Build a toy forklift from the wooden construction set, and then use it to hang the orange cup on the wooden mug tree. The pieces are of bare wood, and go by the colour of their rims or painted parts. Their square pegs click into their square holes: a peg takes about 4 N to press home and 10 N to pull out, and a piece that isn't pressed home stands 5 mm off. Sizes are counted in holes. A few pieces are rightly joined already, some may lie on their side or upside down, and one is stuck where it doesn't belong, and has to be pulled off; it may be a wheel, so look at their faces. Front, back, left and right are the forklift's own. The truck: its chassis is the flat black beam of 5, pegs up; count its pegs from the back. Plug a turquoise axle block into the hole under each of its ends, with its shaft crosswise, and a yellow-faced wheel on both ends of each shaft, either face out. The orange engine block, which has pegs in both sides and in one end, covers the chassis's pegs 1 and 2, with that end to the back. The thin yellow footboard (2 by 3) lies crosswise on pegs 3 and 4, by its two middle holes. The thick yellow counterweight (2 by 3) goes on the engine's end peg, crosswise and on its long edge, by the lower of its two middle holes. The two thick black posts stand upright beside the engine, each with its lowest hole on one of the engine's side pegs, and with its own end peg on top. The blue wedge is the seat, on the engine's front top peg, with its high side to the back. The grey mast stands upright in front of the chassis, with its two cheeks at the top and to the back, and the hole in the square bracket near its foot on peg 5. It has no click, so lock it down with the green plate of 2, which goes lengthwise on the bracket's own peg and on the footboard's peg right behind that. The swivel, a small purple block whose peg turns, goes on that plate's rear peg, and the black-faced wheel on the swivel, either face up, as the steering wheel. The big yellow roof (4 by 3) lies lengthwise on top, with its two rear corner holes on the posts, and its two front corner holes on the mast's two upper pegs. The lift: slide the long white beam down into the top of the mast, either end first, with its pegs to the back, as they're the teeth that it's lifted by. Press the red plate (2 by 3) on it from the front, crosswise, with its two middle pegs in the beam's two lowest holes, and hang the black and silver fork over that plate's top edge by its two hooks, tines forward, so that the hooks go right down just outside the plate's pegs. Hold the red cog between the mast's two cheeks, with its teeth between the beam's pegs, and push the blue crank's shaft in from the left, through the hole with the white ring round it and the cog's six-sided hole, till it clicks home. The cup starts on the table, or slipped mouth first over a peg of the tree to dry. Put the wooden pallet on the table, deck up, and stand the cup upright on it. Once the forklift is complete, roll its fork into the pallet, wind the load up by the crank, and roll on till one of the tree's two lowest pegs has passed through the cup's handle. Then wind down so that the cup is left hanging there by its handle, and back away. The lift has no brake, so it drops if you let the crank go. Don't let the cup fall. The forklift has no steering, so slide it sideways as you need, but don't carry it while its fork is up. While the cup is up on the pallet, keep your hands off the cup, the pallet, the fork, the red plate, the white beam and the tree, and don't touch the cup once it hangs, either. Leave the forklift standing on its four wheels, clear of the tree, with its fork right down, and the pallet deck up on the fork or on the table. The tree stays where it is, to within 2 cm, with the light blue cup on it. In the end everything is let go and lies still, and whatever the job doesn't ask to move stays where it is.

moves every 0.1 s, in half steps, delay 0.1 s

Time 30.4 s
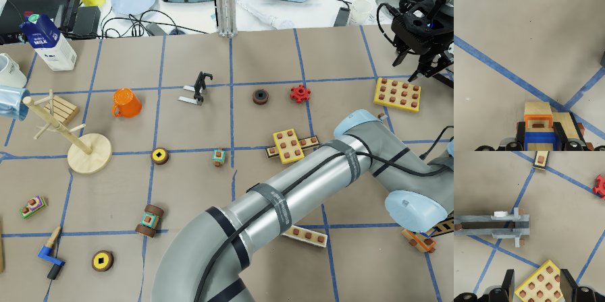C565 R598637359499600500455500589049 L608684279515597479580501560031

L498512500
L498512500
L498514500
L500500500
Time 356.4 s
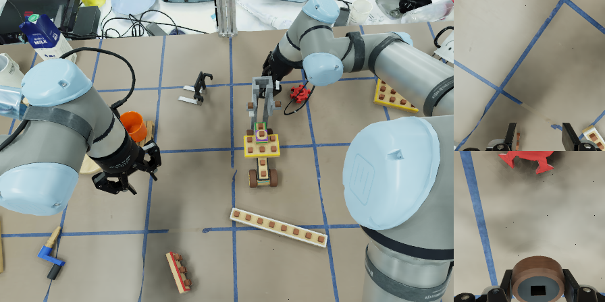C565 R519685386462593501498500400052 L447648298508599488581500559049

R500508498
R500506498
R500504498
hold
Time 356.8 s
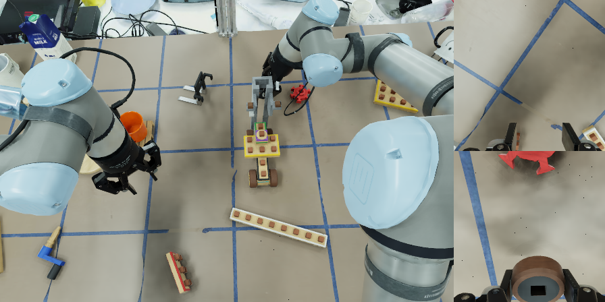C565 R519686386462593501498500400052 L447648298508599488581500559049

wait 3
L490498504500494502500
L468490514502478504500
L434478525504454508500
L396462537508428512500
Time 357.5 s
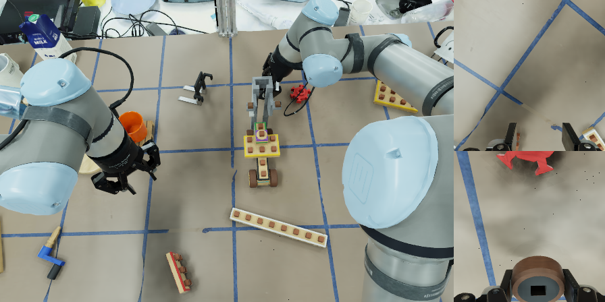C565 R519686385462593501498500400052 L445648299508599489579501561049

L364450543510408516500
L344442542512394518500
L338440536512392518500
L350444528510400516500
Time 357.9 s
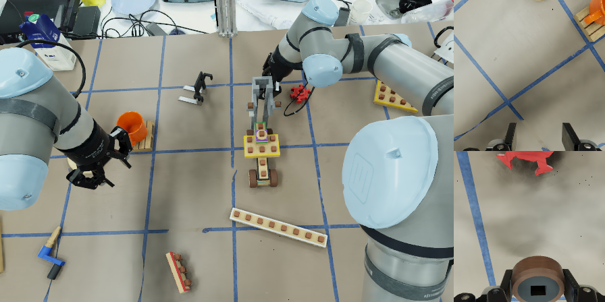C565 R519686385462593501498500400052 L431643303505600494554502584049

L382456517508420512500
L420470509506446508500
L452482504504468504500
L474488502502484502500
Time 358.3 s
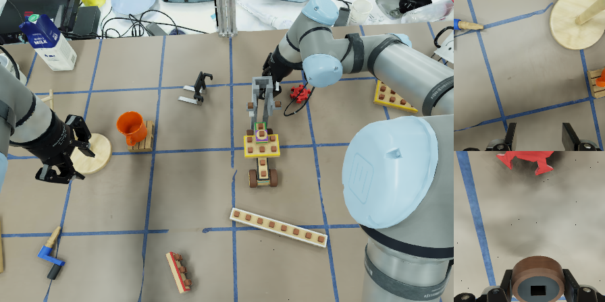C565 R519686385462593501498500400052 L416638306501600499521501598049

L486494502502492500500
L494496502
L496496502
hold
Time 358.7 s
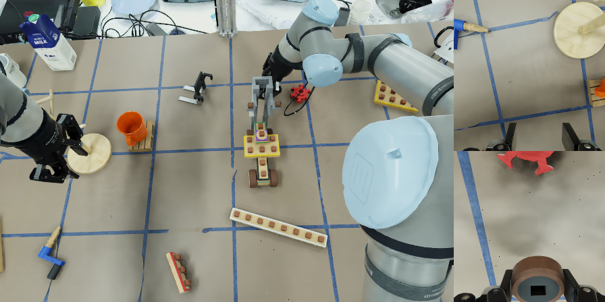C565 R519686386462593501498500400052 L414637306500600499516500599049

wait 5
R486486502500502500490
R452450508498510502490
R406400511494520504490
R358350509492530508490
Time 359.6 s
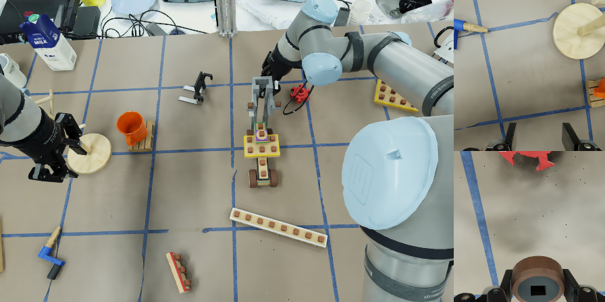C565 R517684386462593501496500400052 L414637306500600500516500599049

R328316502490536510490
R358348497492528508490
R364352489492526508490
R394384487492520506490
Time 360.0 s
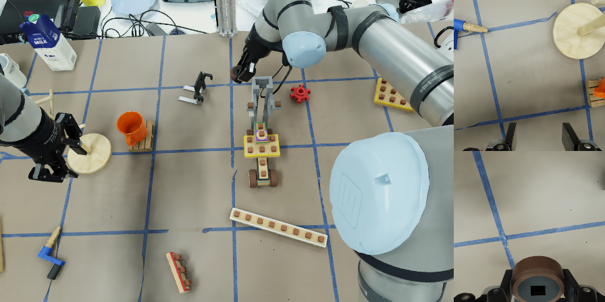C565 R500665387460591503484496401052 L414637306500600500516500599049

R424418489494514504490
R452448490496510504490
R474472494498506502490
R486486496
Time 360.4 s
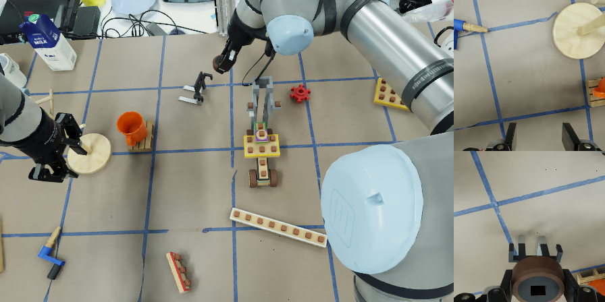C565 R490654386458591504477493403052 L414637306500600500516500599049

R492492498
R496496498
hold
hold
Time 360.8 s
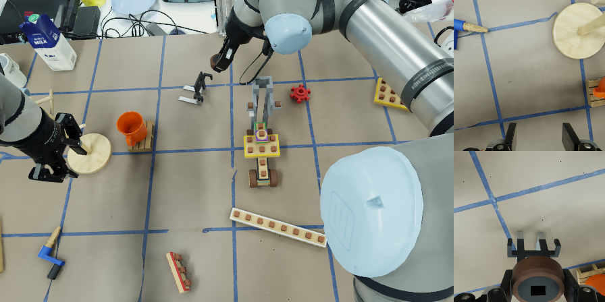C565 R488653386457590504476493403052 L414637306500600500516500599049

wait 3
R498502494
R492504480496506496490
R482508458494514494490
R469510430490526490490
R461512402488536486490
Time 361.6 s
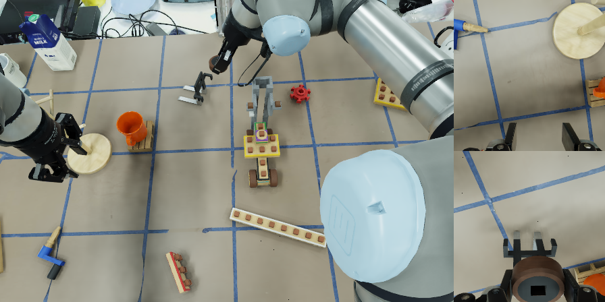C565 R487653384459591504474492404052 L414637306500600500516500599049

R455514376486546482490
R453516354486554480490
R454518336488560480490
R460520324490566480490
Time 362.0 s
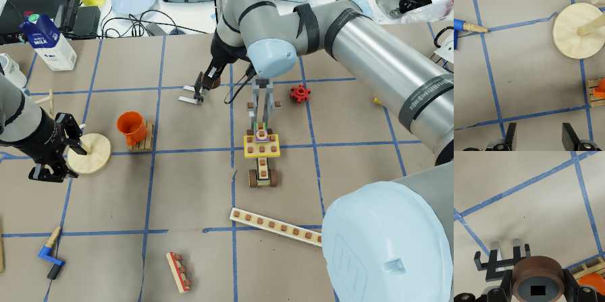C565 R482654370466594505457489411052 L414637306500600500516500599049

R468520316492568480490
R478520316496568482490
R486520324498566486490
R494518336502562488490
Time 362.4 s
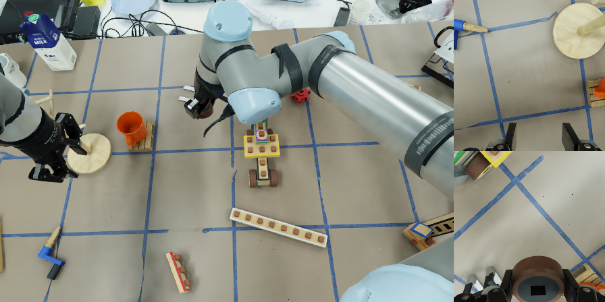C565 R477657348476597510433490426052 L414637306500600500516500599049

R501516356502556490490
R505514382504546494490
R507512412502534496490
R505508444502522498490
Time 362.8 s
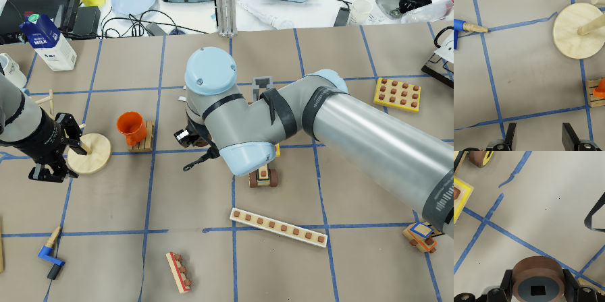C565 R477659330483597515417494444052 L414637306500600500516500599049

R504506468502514498490
R502502484502508498490
R502502494
hold
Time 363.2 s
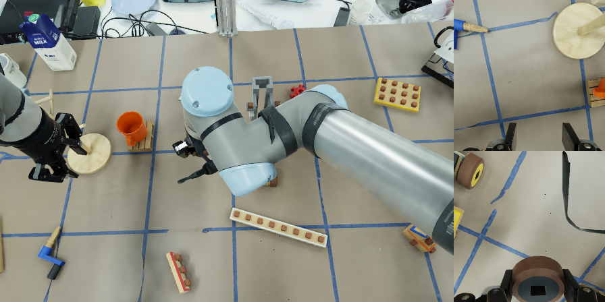C565 R477659325485597517413495450052 L414637306500600500516500599049

hold
hold
hold
R512504510502508500490
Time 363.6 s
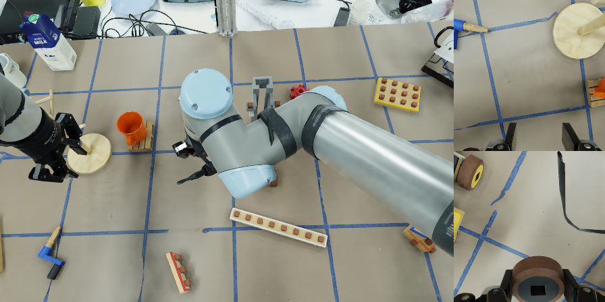C565 R478659325485597518413496451052 L414637306500600500516500599049

R544512534508530498490
R589522563516558498490
R629526587524582498490
R647526593528592500490
R633520579526582502490
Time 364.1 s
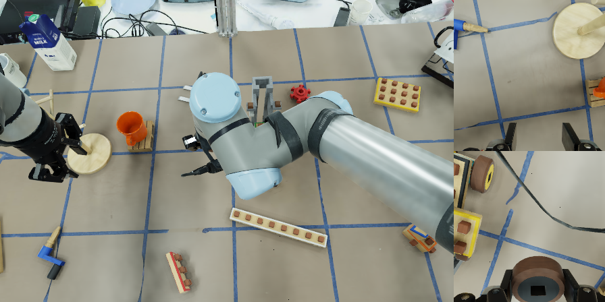C565 R486662331491596526405499469052 L414637306500600500516500599049

R597514555518560502490
R560508533512538502490
R534504518506520502490
R516502508502510500490
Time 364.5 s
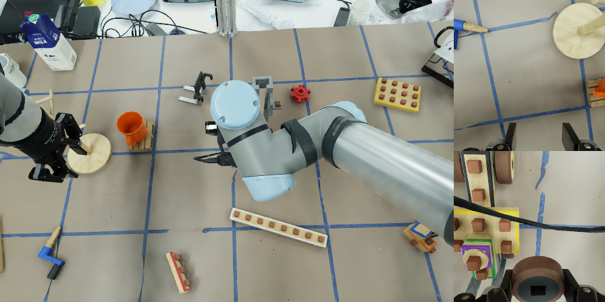C565 R499663339499594535400500497052 L414637306500600500516500599049

R508500504
R504500502
hold
hold
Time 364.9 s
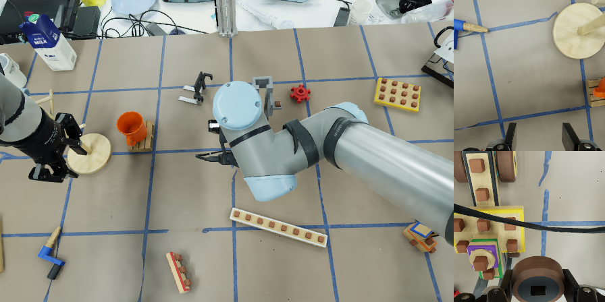C565 R500664339500593536400500500052 L414637306500600500516500599049

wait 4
R508502500
R516502500
R524502500502502500490
R528500498
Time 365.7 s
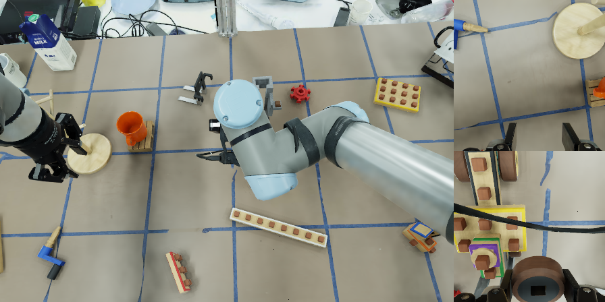C565 R501664340500593536400500500052 L414637306500600500516500599049

R532498498
R532498498502504500490
R534498498
R532498498
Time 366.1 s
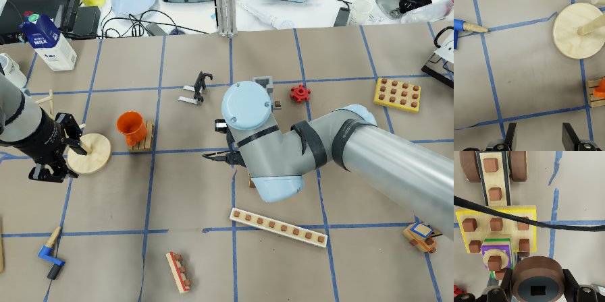C565 R505664339501593536400500501052 L414637306500600500516500599049

R530498498
R528498498500504500490
R524500500
R522500500
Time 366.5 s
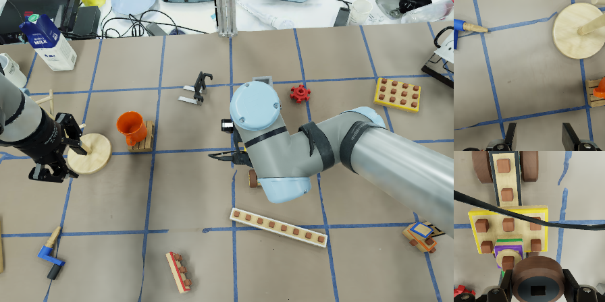C565 R508664339501593537400500502052 L414637306500600500516500599049

R520500500
R520498498
R518498498
R516498498
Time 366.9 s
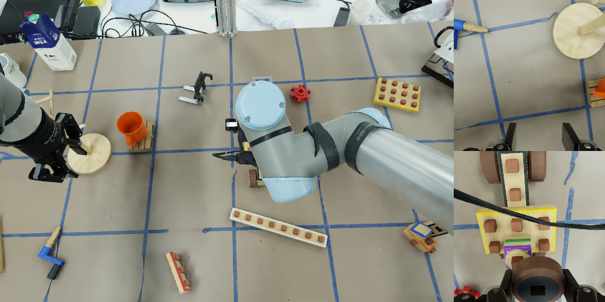C565 R511664339502593536400500503052 L414637306500600500516500599049

R514498498
R512498500502502500490
R512498500
R510500500
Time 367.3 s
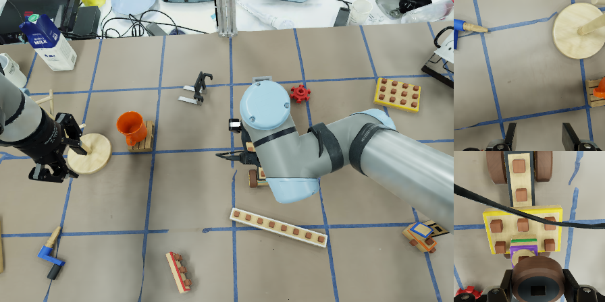C565 R513664339502593536400500504052 L414637306500600500516500599049

R510500500
R510500498
R510498498
R510498498
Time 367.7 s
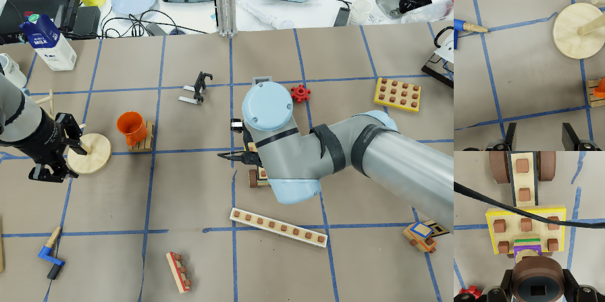C565 R514664339502593537400500504052 L414637306500600500516500599049

R510498500
R510498500
R508498500
R508500500
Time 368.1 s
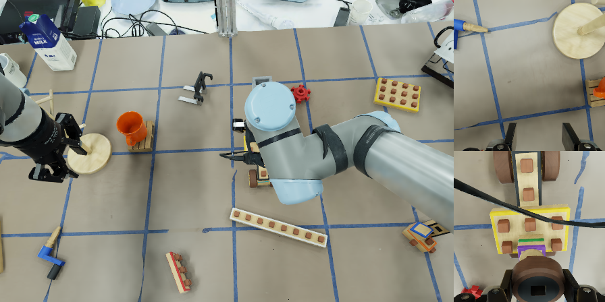C565 R515664339502593537400500504051 L414637306500600500516500599049

R508500498500502500490
R506500498
R504498498
hold
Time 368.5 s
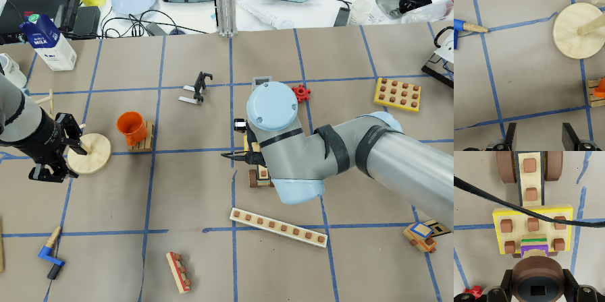C565 R516664339502593537400500505051 L414637306500600500516500599049

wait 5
R500506502500498500490
R500510504500494500490
R498514504500492500490
R498514504500492500490
R498516502
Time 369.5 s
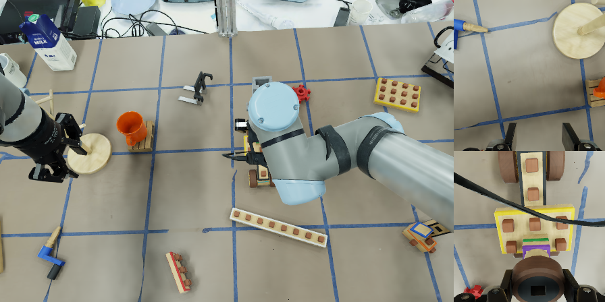C565 R516664339502593537400500504051 L414637306500600500516500599049

R498514502
R498514502
R498514502
R498514500
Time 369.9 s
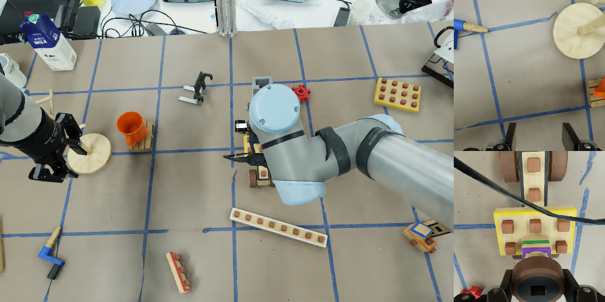C565 R516665339501593537400500502051 L414637306500600500516500599049

R498514500
R498514500
R500514500
R500516498
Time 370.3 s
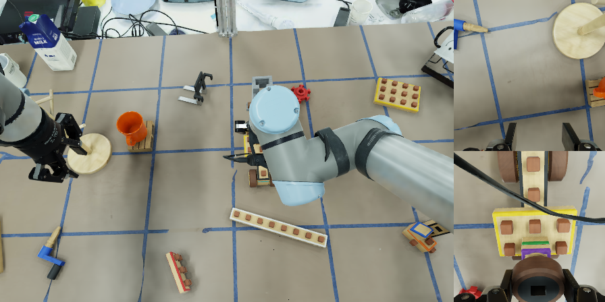C565 R516666340501593538400500502051 L414637306500600500516500599049

R500516496
R500500500500500500490
hold
hold
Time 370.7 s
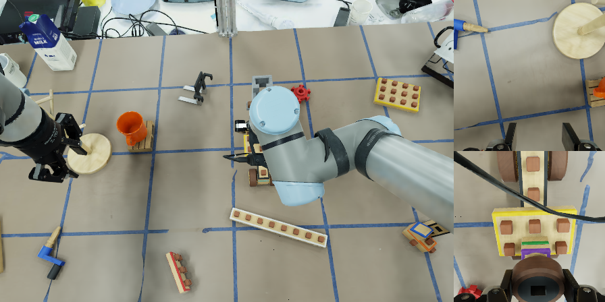C565 R516666340501592539400500502052 L414637306500600500516500599049

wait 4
R500498500
R500494500
R500494500
R500494502
R498494502
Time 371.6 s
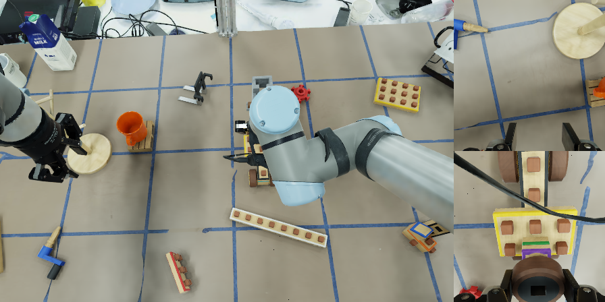C565 R516666340501593538400500502052 L414637306500600500516500599049

R498494502
R498496502
R498496502
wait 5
R498504498500494500490
R498506498500486500490
R498508498500486500490
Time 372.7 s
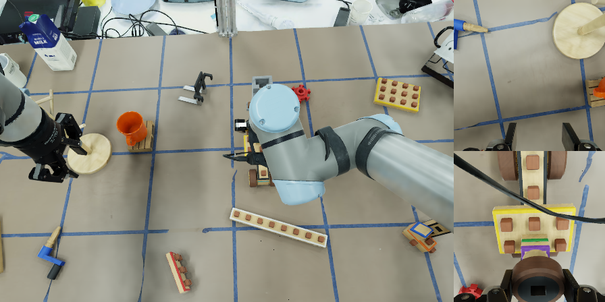C565 R516665340501592538400500501051 L414637306500600500516500599049

R500510498500488500490
R500510498500494500490
R500512498
R502512498
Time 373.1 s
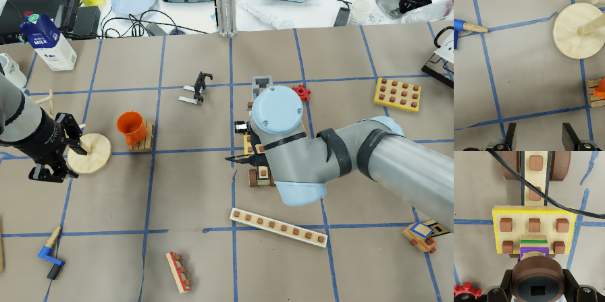C565 R515665340499592539400500496051 L414637306500600500516500599049

R502514498
R502516498
R502516498
R502516498
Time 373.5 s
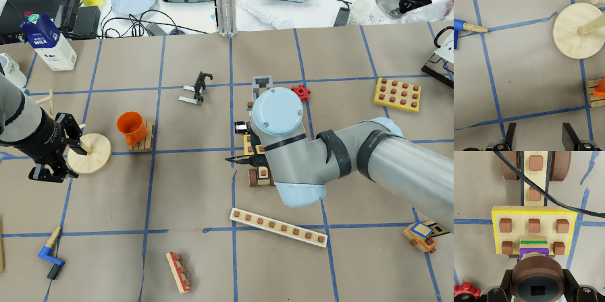C565 R515666340498592539400500496051 L414637306500600500516500599049

R502518496
R502520494
R500500500500500500490
hold
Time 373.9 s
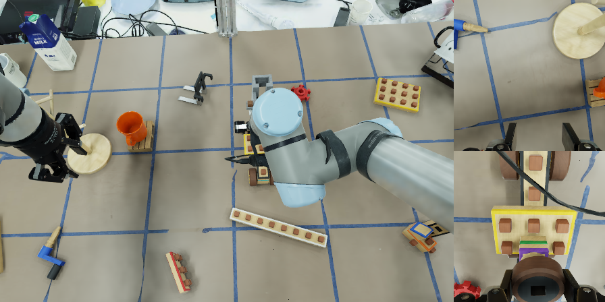C565 R515666341498592540400500496052 L414637306500600500516500599049

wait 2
R500496500
R500494500
R500494500
R500494500
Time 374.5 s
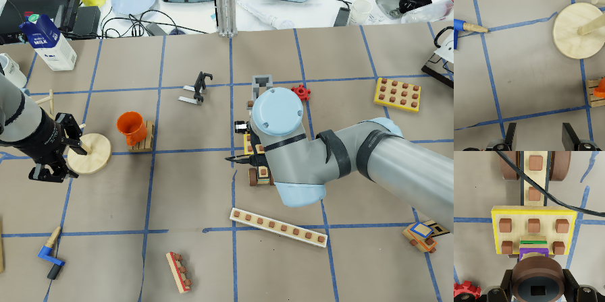C565 R515666341498592540400500496052 L414637306500600500516500599049

hold
hold
hold
hold
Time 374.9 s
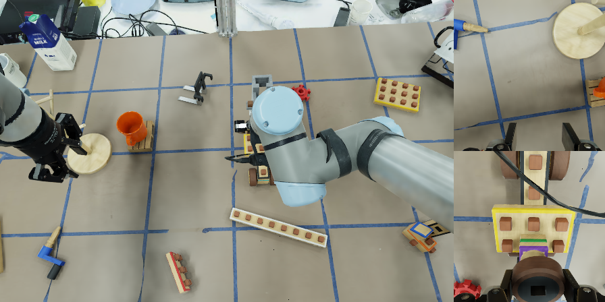C565 R515665341498592540400500496052 L414637306500600500516500599049

hold
R470490484
R407466445
R349440402
R337434388
R371446407
R415464437
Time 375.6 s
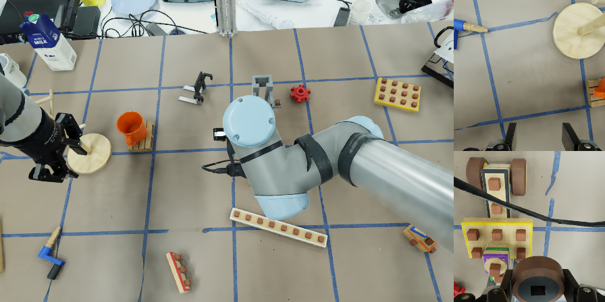C565 R501659332498592540400500496052 L414637306500600500516500599049

R456480464
R478490482
R490494492
R496498496
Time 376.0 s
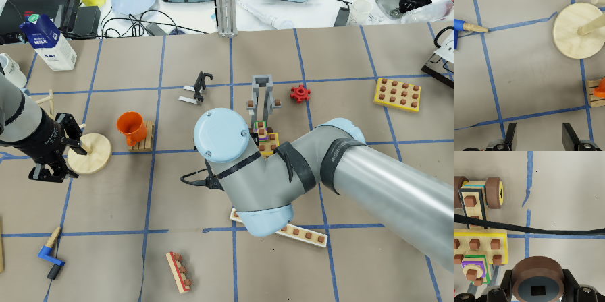C565 R493656326498592540400500496051 L414637306500600500516500599049

hold
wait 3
R524512532498498500490
R567534589496498500490
R591544617
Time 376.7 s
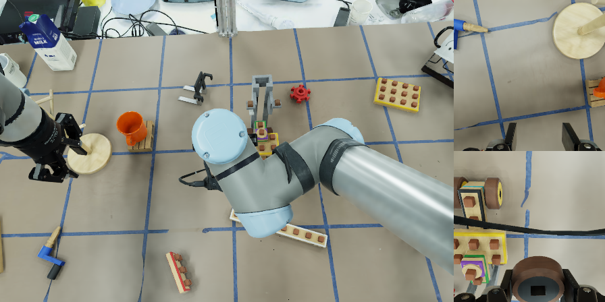C565 R493656326498592540400500496051 L414637306500600500516500599049

R581542603
R559530573
R534518542
R518510520
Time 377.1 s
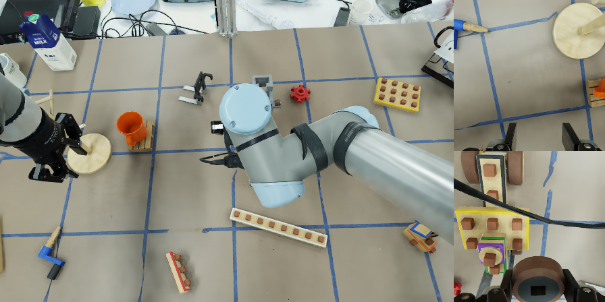C565 R502660338498592538400500495051 L414637306500600500516500599049

R508506510
R504506504
R502504502
hold
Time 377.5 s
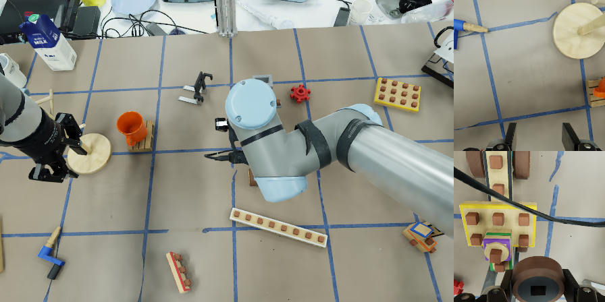C565 R504661340498592538400500495051 L414637306500600500516500599049

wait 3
L500470500
L500440500
L500412500
L500392500
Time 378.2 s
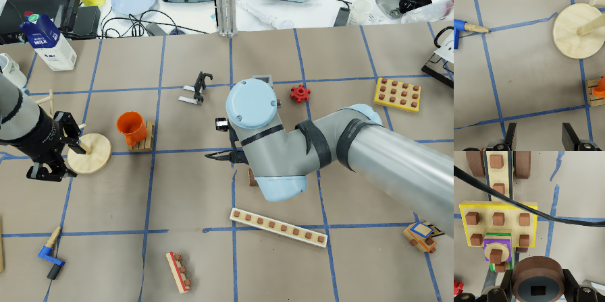C565 R504661340498592538400500495051 L414634306500600500516500599049

L500412500
L500436498
L500462498
L500480498
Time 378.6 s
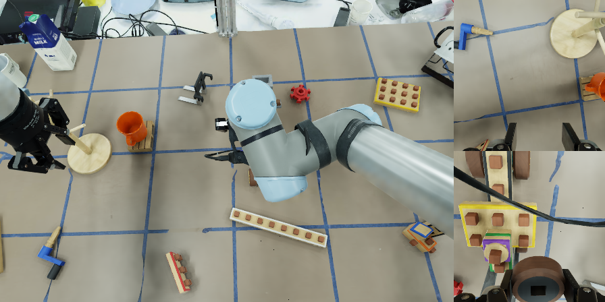C565 R504661340498592538400500495051 L414624306500600500516500599049

L500490500
L500494500
hold
hold
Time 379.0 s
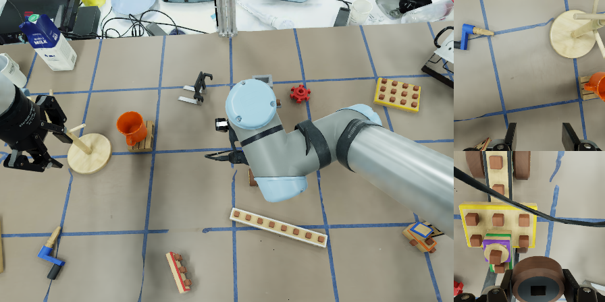C565 R504662340498592538400500495051 L414622306500600500516500599049

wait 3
R500494490
R500490480
R500484468
R500482462
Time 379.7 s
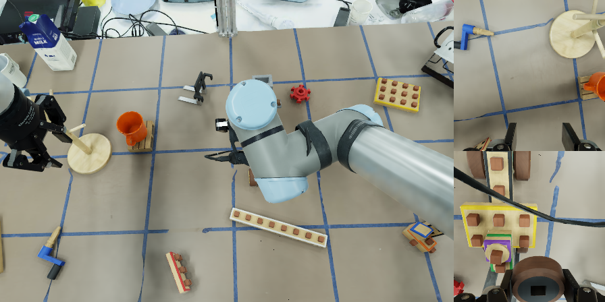C565 R504661339498592538400500495051 L414622306500600500516500599049

R500480458
R500480458
R500482460
R500486468
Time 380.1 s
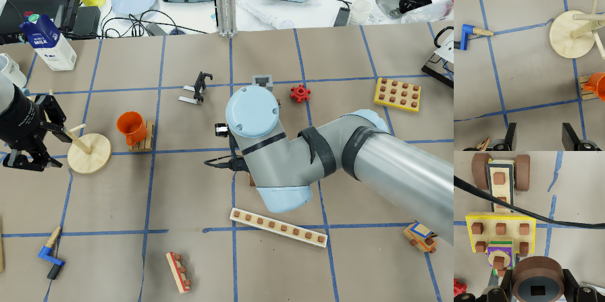C565 R504658334498592538400500495051 L414622306500600500516500599049

R500486472
R500488474
R500488474
R500488476
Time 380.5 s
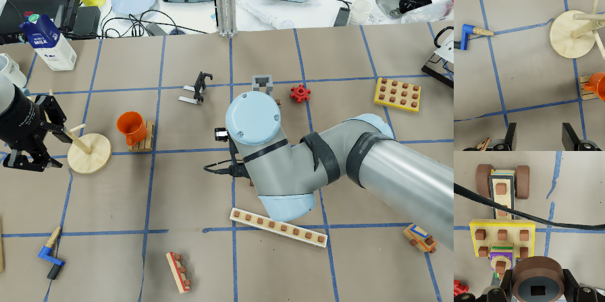C565 R504657331498592538400500495051 L414622306500600500516500599049

R500488476
R500490478
R500490480
R500492482
